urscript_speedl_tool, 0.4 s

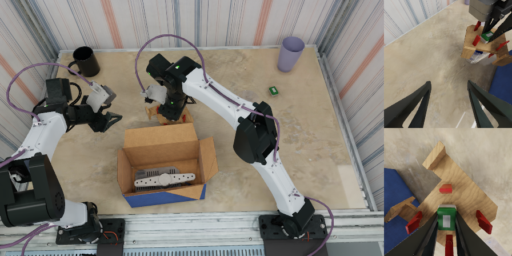R -75 807 510, -19 98 8, 38 -1 93, 26. L -258 780 506, 58 65 50, 66 0 -75, 60. Camera 936, -1 87 50, 100 1 0

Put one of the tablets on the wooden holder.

speedl(in_tool([0.009, 0.004, -0.001, -0.02, 0.04, 0.01]), a=5) # right
rq_move(212) # right
speedl(in_tool([0.000, 0.000, 0.000, 0.00, 0.00, 0.00]), a=5) # left
rq_move(86) # left
